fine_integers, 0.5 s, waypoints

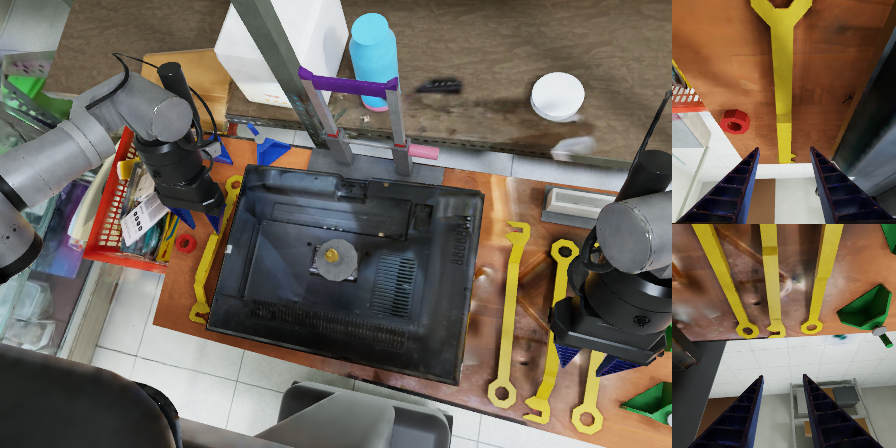R 186 -376 155, -42 2 -91, -8 -100 1, 42. L 316 270 76, -39 2 -92, -6 -100 1, 53. Camera 179 -173 854, 22 23 -95, 18 -96 -20
18642,-37576,15549,-30605,1216,6727,4161,31648,27028,7551,-30734,870,6182,5281

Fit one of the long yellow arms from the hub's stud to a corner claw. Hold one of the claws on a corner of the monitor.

16858,-43909,14199,-30358,1188,7432,4232,31561,27064,7495,-30743,839,6180,5318
